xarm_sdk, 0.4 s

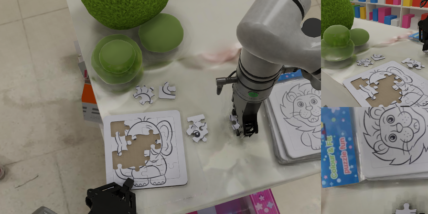R 391 -147 23, -1 0 -100, -99 16 1, 33. L 344 66 13, 61 -65 -45, -73 -69 0, 0. Camera 125 79 839, 37 -12 -92, -30 -95 0
right.set_servo_cartesian([391.2, -147.1, 22.8, 179.7, -0.2, -99.2])
right.set_gripper_position(452)
left.set_servo_cartesian([343.6, 65.8, 13.4, -179.7, -63.5, -46.9])
left.set_gripper_position(0)

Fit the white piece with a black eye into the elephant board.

right.set_servo_cartesian([391.4, -145.7, 24.1, 180.1, -0.2, -99.0])
right.set_gripper_position(356)
left.set_servo_cartesian([343.6, 65.8, 13.5, -179.6, -63.4, -47.1])
